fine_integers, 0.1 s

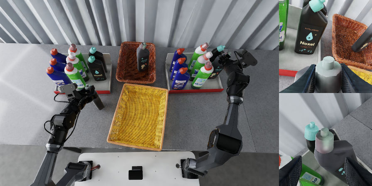R 497 -479 266, 84 -26 -48, -49 -75 -45, 56. L 355 227 241, 86 -18 -47, -2 -94 33, 31. Camera -4 -8 926, 44 -1 -90, -2 -100 1
49674,-47898,26574,-23808,10536,-15350,5553,35515,22666,24075,24501,2185,14145,3097

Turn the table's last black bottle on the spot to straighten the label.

49681,-47901,26587,-23802,10534,-15359,5574,35935,23130,27228,23174,2064,14974,0
